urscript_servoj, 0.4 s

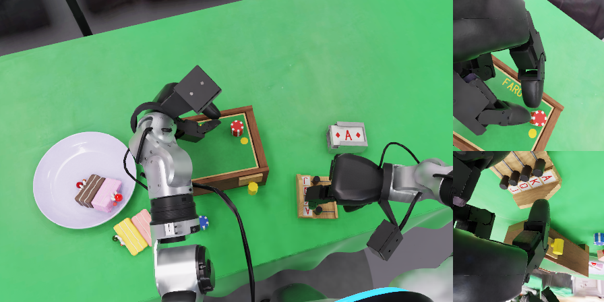R joints -39 -76 84 12 -41 -32 -49, 198 -189 54, 10 17 -98, 35 92 19, 54, tips 12 46 133, 11 112 128, -32 41 64. L joints -51 -8 10 30 58 29 -43, 379 -29 167, -28 -70 -66, -96 24 15, 6, tips 7 -79 119, 7 -92 127, -39 -44 57. Camera 72 59 771, 38 -13 -92, -34 -94 0
servoj([-0.6751, -1.3346, 1.4671, 0.2145, -0.7213, -0.5655, -0.8525]) # right
rq_move(110) # right
set_thumb([0.012, 0.046, 0.133]) # right
set_index([0.011, 0.112, 0.128]) # right
set_middle([-0.032, 0.041, 0.064]) # right
servoj([-0.8936, -0.1330, 0.1781, 0.5209, 1.0123, 0.5109, -0.7438]) # left
rq_move(240) # left
set_thumb([0.007, -0.079, 0.119]) # left
set_index([0.007, -0.092, 0.127]) # left
set_middle([-0.039, -0.044, 0.057]) # left

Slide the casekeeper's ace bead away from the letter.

servoj([-0.6628, -1.3269, 1.4767, 0.2458, -0.7174, -0.5804, -0.8663]) # right
rq_move(90) # right
set_thumb([0.012, 0.047, 0.133]) # right
set_index([0.011, 0.111, 0.128]) # right
rq_move(247) # left
set_thumb([0.007, -0.078, 0.119]) # left
